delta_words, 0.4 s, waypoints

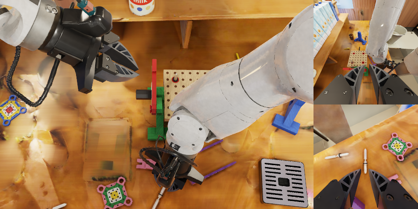R 26 750 123, -20 90 -38, -88 0 48, 21. L -44 434 265, 69 72 1, 3 -1 -100, 22. Camera 784, 0 91 42, 100 0 0

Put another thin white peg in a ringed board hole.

R left 5 down 16 near 8 tipaway 0 open 1 L right 0 close 1
